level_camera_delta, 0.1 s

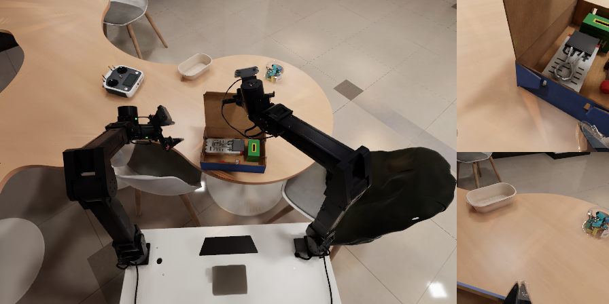R 58 597 625, -16 38 91, 98 0 17, 0. L -198 749 557, 77 50 40, 47 -1 -88, 87. Camera 875, 0 85 53, 100 -1 0

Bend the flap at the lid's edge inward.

R502510511500500500500 L500500500500500500501
